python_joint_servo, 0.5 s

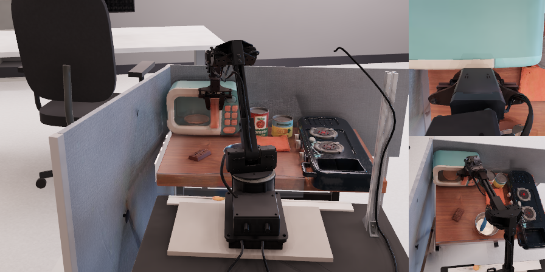R joints 12 39 -30 -1 67 11, 467 91 108, 22 1 -98, 0 -100 -1, 26. Camera -999 53 566, 93 4 -36, 5 -100 0
arm.servo_j([0.207, 0.679, -0.523, -0.026, 1.170, 0.190])
arm.gripper.move(0.026)

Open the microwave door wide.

arm.servo_j([0.293, 0.529, -0.262, -0.117, 1.084, 0.618])
arm.gripper.move(0.008)
